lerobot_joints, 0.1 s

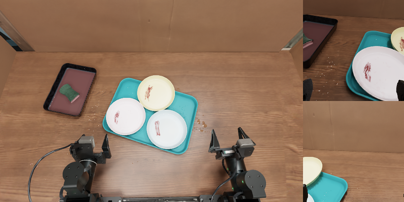R joints 3 1 1 -2 -1 0, 244 -235 204, 100 6 -5, 7 -100 1, 94. L joints 3 11 6 -13 4 -2, 240 245 157, 95 -4 -32, -2 -100 5, 85. Camera 77 46 859, 40 -2 -91, -2 -100 1
{"right_j1.pos": 3.1, "right_j2.pos": 1.0, "right_j3.pos": 0.9, "right_j4.pos": -2.5, "right_j5.pos": -1.1, "right_j6.pos": 0.0, "right_grip.pos": 100, "left_j1.pos": 2.6, "left_j2.pos": 11.0, "left_j3.pos": 5.7, "left_j4.pos": -13.0, "left_j5.pos": 4.1, "left_j6.pos": -1.6, "left_grip.pos": 90}

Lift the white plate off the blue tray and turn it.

{"right_j1.pos": 3.1, "right_j2.pos": 1.0, "right_j3.pos": 0.9, "right_j4.pos": -2.5, "right_j5.pos": -1.1, "right_j6.pos": 0.0, "right_grip.pos": 100, "left_j1.pos": 5.4, "left_j2.pos": 24.0, "left_j3.pos": 17.0, "left_j4.pos": -19.2, "left_j5.pos": 7.9, "left_j6.pos": -2.2, "left_grip.pos": 77}
